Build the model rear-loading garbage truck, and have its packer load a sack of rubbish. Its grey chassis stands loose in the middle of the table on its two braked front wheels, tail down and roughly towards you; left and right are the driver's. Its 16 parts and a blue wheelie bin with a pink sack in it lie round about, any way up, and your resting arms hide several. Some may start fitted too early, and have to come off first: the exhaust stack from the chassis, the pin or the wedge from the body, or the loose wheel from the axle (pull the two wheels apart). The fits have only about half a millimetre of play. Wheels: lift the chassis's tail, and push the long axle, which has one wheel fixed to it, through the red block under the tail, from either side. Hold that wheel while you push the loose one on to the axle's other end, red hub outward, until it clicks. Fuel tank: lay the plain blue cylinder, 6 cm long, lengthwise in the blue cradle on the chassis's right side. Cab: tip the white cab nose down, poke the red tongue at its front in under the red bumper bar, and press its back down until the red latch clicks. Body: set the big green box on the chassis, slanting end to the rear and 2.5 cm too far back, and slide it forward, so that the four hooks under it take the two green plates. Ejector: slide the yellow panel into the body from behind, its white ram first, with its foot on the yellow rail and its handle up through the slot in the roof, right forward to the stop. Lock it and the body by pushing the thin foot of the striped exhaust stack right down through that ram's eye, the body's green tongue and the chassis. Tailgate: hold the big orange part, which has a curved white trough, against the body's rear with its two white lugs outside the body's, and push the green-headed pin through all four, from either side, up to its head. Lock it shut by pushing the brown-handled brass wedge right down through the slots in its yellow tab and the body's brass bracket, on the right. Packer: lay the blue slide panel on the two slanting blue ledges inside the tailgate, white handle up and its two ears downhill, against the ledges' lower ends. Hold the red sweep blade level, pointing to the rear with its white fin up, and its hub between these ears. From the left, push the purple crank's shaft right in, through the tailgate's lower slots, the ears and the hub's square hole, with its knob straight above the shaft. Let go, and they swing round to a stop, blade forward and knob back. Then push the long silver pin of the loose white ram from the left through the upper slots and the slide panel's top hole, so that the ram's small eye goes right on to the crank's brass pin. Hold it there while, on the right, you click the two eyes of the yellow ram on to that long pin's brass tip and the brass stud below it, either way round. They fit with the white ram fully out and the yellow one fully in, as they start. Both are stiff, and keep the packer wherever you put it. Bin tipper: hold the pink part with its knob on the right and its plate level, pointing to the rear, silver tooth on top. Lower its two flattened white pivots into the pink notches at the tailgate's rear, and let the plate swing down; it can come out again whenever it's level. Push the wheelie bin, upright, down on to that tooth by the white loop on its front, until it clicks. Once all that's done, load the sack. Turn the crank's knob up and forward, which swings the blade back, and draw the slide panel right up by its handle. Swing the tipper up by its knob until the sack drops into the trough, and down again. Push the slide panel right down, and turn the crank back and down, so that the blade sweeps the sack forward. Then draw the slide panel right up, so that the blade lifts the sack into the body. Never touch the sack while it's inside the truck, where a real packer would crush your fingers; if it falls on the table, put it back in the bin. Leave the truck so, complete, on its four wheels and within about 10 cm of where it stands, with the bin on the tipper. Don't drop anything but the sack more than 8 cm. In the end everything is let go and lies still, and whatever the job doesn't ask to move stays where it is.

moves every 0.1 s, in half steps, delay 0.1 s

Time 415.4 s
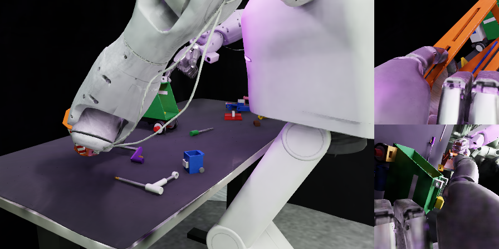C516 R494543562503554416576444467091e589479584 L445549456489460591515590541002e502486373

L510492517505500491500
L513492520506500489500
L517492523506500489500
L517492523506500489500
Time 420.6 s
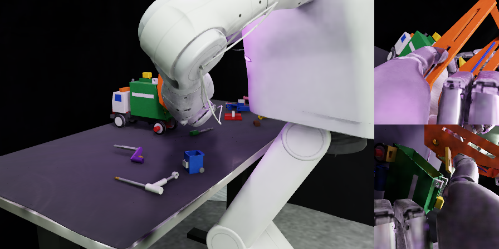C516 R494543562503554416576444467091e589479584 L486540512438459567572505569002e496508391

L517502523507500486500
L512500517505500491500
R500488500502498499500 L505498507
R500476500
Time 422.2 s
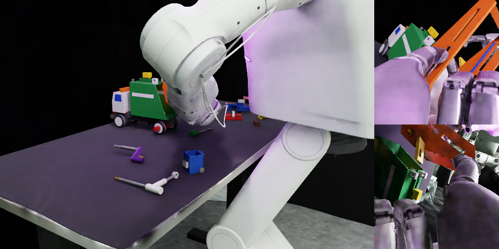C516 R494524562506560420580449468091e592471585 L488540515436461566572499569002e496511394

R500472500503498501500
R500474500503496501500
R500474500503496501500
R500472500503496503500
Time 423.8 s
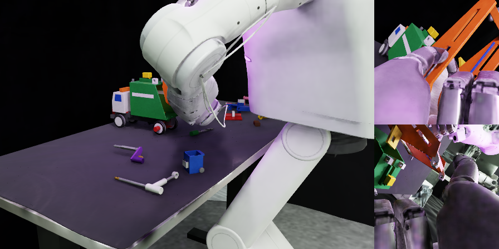C516 R494503558513575435589463475091e593458584 L488540515436461566572499569002e496511394

R500488480517486508500e497474493
R499492478517484510500e497474493
R502492475521480513500
R502494479515486509500
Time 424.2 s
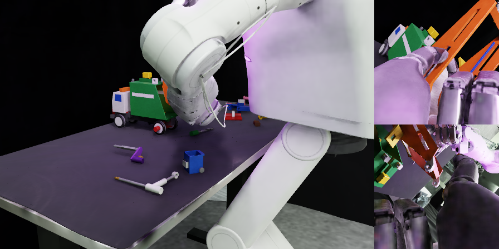C516 R495501553515584448595473482091e593454583 L488540515436461566572499569002e496511394

R500496480517486508500
R500500476520482511500
R502498479515486509500 Le507508497
R502498479517484508500 Le507508497
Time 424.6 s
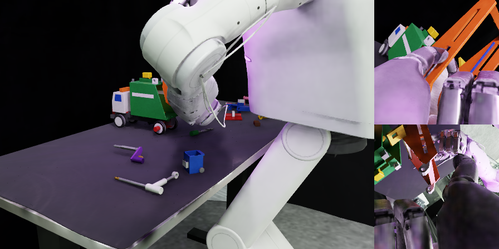C516 R495501549514590460597480490091e592452582 L488540515436461566572499570002e496511394

R501498473520480511500
R501498478515486509500
R500498480515486509500
R500500476520482511500
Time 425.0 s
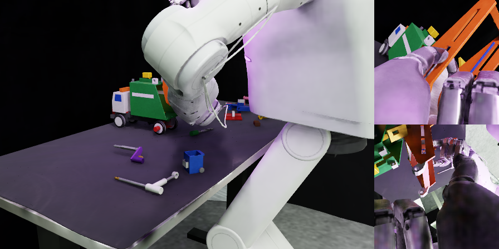C516 R496501544512596474599488500091e592450581 L488540515436461566572499570002e497512393

R502500479517484508500
R502498479517484508500
R501500473520482511500
R501500478515486509500
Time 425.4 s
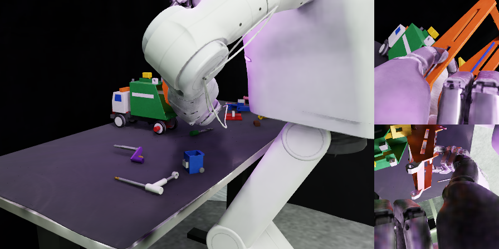C516 R496501539507599489599494512091e591448580 L488540515436461566572499570002e497512393

R502498479515486509500
R502498475520482511500
R500500480517484508500
R500500480517484508500
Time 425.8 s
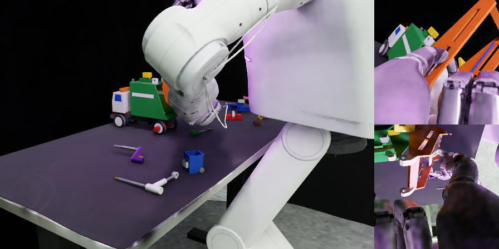C516 R496500535502600501598498522091e590445579 L488540515436461566572499570002e497512393

R502500475520482511500
R502498479515486509500
R502498479515486509500
R502500475520480511500
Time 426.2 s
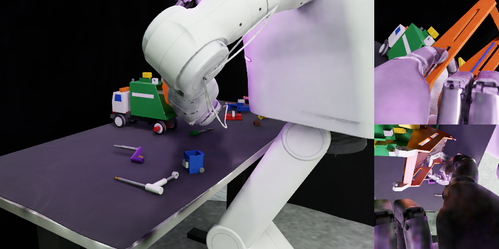C516 R497500530494599514594501533091e589443577 L488540515436461566572499570002e497512393

R500500480517484508500
R501500478517486508500
R501500473520482511500
R502500479515486509500
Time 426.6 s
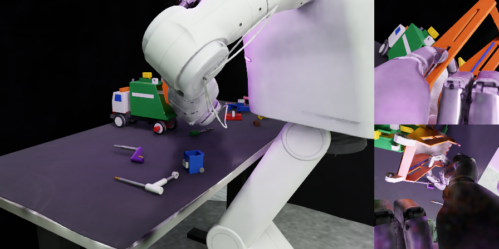C516 R497500525485595526589502546091e587440575 L488540515436461566572499570002e497512393

R502500479515484509500
R502498475521480513500
R502500479517486508500
R500500485517484508500
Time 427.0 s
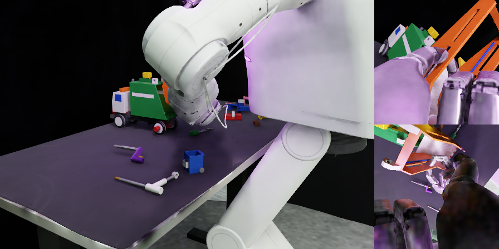C516 R498500521475590535583502555091e586437573 L488540515436461566572499570002e497512393

R500500485523478512500
R498506495525476513500
R493512505525476513500
R492516508515486509500
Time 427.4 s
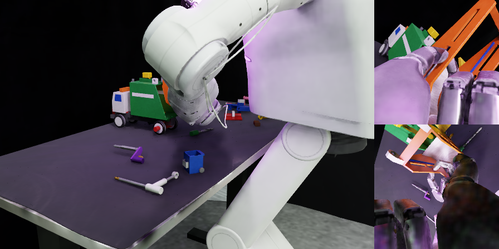C516 R497502520460580545573498569091e585435571 L488540515436461566572499570002e497512393

R492516508
R492516508
R492514508
R493512505e494498496 Le507508497
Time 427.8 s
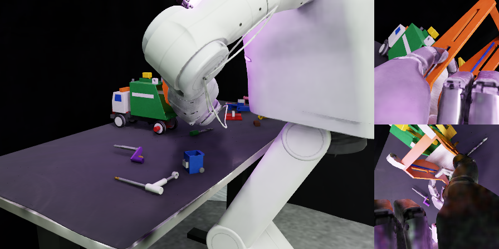C516 R495505522458579546572497570091e584435571 L488540515436461566572499570002e497512393

R493510505e496496495 Le507508497
R493508505
R495508504
R495508504
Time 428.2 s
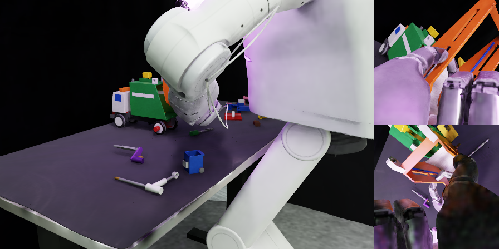C516 R494507523458579546572497570091e583435571 L488540515436461566572499569002e498513393

R495508504
R497508503
R497506503
R495504502
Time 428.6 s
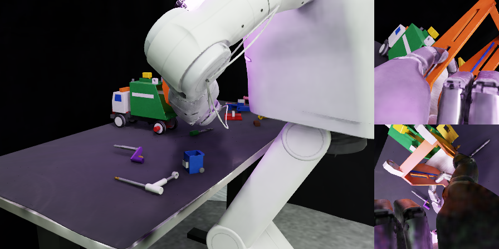C516 R494508524458579546572497570091e583436571 L488540515436461566572499570002e498513393

R495506502
R497506503
R497506503
R496506502
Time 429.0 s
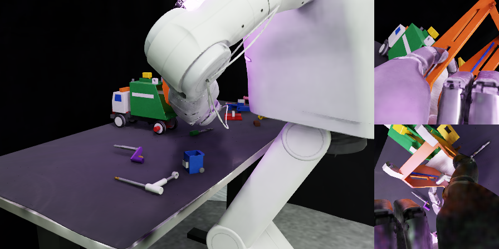C516 R493510524458579546572497570091e582436571 L488540515436461566572499570002e498513393

R496506502
R497504503
R497504503
R496504502
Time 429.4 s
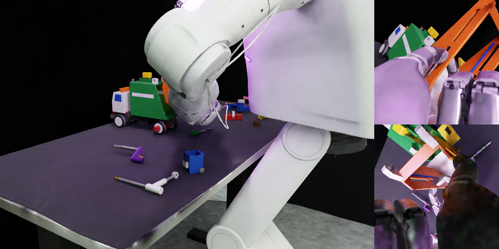C516 R492511525458579546571497570091e582437571 L488540515436461566572499570002e498513393

R498504501
hold
hold
hold
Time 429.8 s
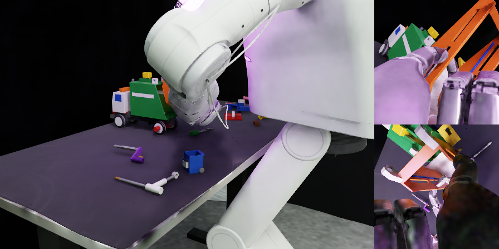C516 R492511525458579546572497570091e582437571 L488540515436461566572499570002e498513393

hold
R499502503
R498504505498500501500
R498504505496500502500
R498504505496500502500
R500504504
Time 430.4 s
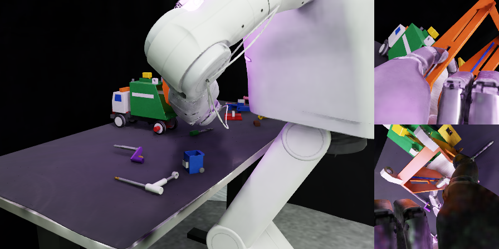C516 R492512526458579544571499570091e582438572 L488540515436461566572499570002e498513393

R500504504496498502500
R498504505
R498504505496500500500
R498504505
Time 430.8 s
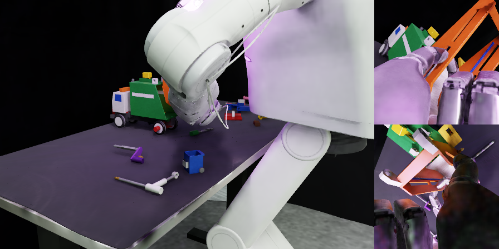C516 R491513527457580542571502571091e583439573 L488540515436461566572499570002e498513393

R500504504
R499504503498500501500
R497506503
R495506504
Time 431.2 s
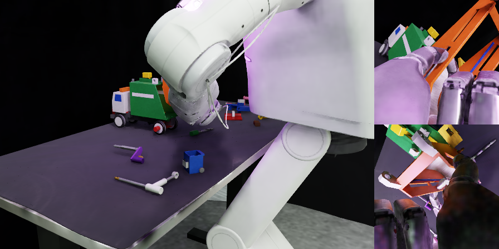C516 R491514528456580541571503571091e583440574 L488540515436461566572499570002e498513393

R497506503
R499504503
R497504503e498490495
R496504502e497490493
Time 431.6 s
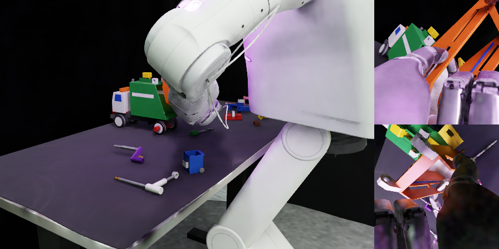C516 R491515528457580541571503571091e583440574 L488540515436461566572499570002e498513393

R496504502
R497506503
R497504503
R496504502
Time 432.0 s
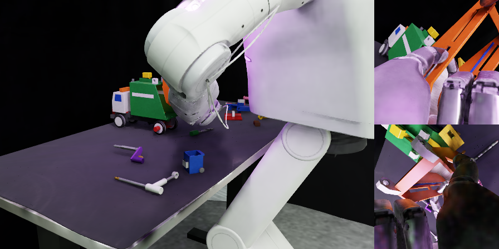C516 R490516529456580541571503571091e582439573 L488540515436461566572499570002e498513393

R496506502
R497506503
R497506503
R496504502
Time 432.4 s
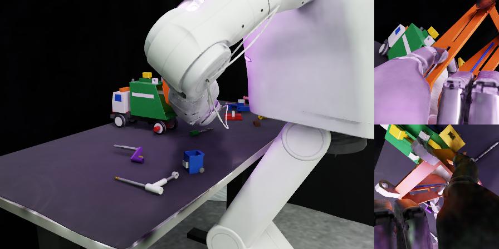C516 R489517529456580541571503571091e582440573 L488540515436461566572499570002e498513393

Re499490492
Re499490494
hold
hold
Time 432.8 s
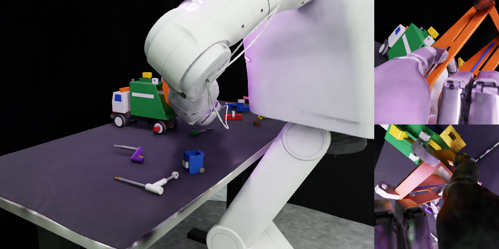C516 R489517529456580541571503571091e581439572 L488540515436461566572499570002e498513393

hold
R501500502500500500460
R501500502500500500460
R500500500500500500460
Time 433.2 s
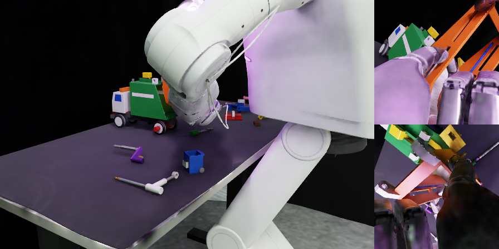C516 R489517529456580540571503571083e581439572 L488540515436461566572499570002e498513393

R500500500500500500460
R500500500500500500460
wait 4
L500500500500500500514
L500500500500500500513
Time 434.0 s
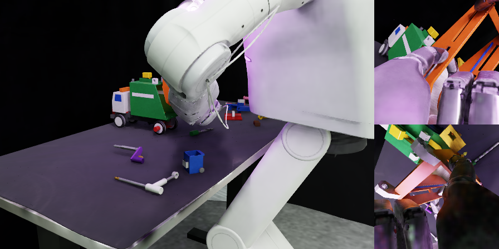C516 R489517529456580540571503571083e581439572 L488540515436461566572499569003e498513393

L500500500500500500509
hold
hold
hold
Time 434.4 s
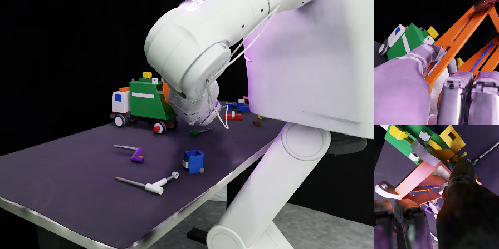C516 R489518529456580540571503571083e581439572 L488540515436461566572499569011e498513392

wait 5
L505498496
L509496491
L510496489
L509496490
L507496490
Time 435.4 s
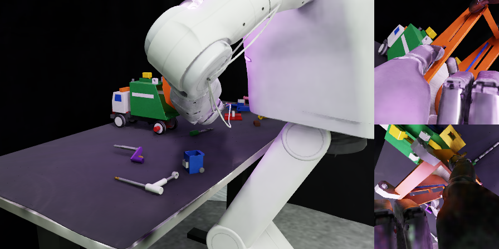C516 R489518529456580540571503571083e581439572 L490539513436461566572498569011e498512391

L508498492
L508498492
L506498493
L504498494
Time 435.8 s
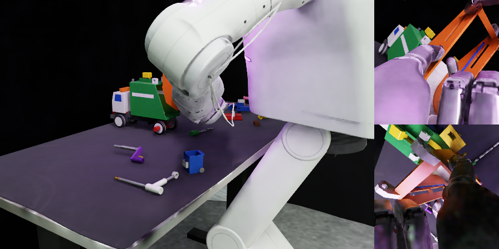C516 R489518529456580540571503571083e581439572 L491538511436461566572498569011e499511390

L505498496
L507498495
L506498493
L504498494
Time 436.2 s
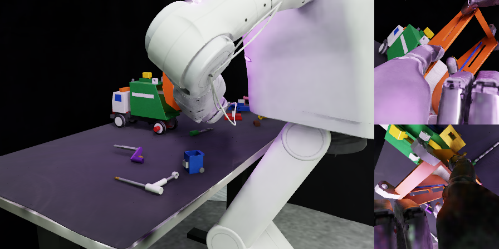C516 R489518529456580540571503571083e581439572 L492537510436461566572498569011e499510389

L505498496
L505500496
L504500494
L504498494
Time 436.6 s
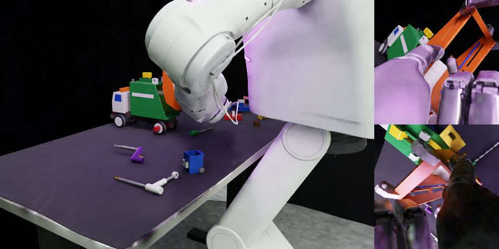C516 R489518529456580540571503571082e581439572 L493537509436461566572499569011e499510388

L507498495
L505498496
hold
hold
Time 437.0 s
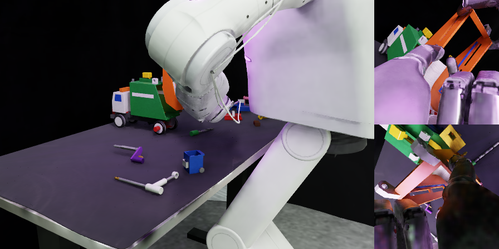C516 R489518529456580540571503571082e581439572 L494536509436461566572499569011e499509387

hold
hold
R505502511497508497490 L500502500500500500526
R510502522492518492490 L500500500500500500526
R510502526491520491490 L500500500500500500513
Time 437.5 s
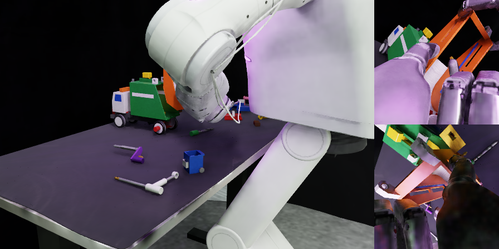C516 R490518532461583541575503566082e582439573 L494536509436461566572499569034e499509387

R506500519495514493490
R506500519495514493490
R508502523492518492490
R510502526491520491490
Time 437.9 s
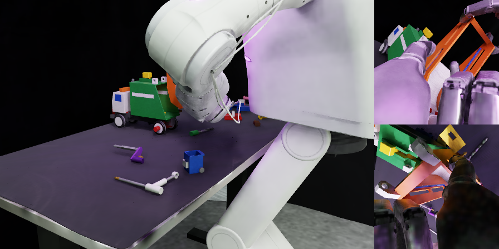C516 R492518536471587541583501556082e584440574 L494536509436461566572499569035e499509387

R506500519495514493490
R506500519495514493490
R508502523492518492490
R510502526491520491490
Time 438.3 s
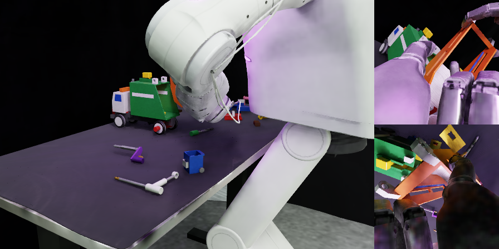C516 R494519541481590539589498546082e585441575 L494536509436461566572499569035e499509387

R506502519493514494490
R505502517493512494490
R508502523491518491490
R510502526490520491490
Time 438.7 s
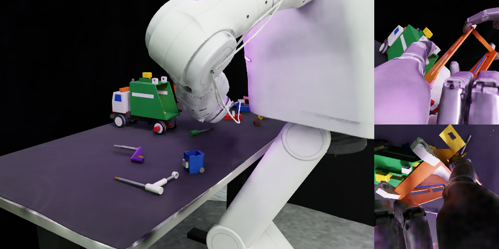C516 R495519545491593536594495535082e586442576 L494536509436461566572499570035e499509387

R506502519493512494490
R508502518492512492490
R510502522490518491490
R510502526490520491490
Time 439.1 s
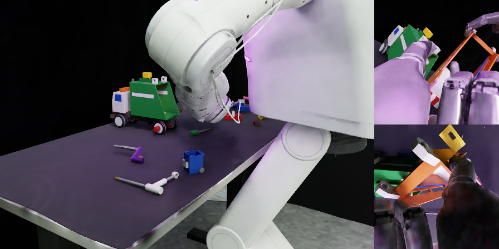C516 R497520550501595530597492524082e588443577 L494536509436461566572499570035e499509387

R506500519493512494490
R506500519492512492490 L503504501499506507500
R509502525489516490490 L503508501500514515500
R511504526487518490490 L499510503499516518500
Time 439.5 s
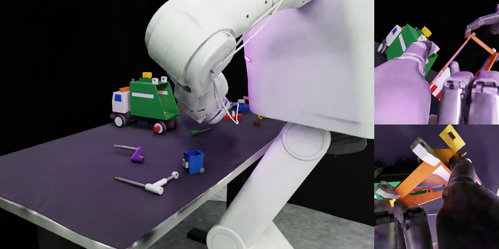C516 R499520555509597523598487514082e589444578 L494537509441458569575503566035e499509388

R507502516491512495490 L499506503499510512500
R505502517490512493490 L501506502499510512500
R511502524487516490490 L501508502498514516500
R511502526487518490490 L500508504499516518500
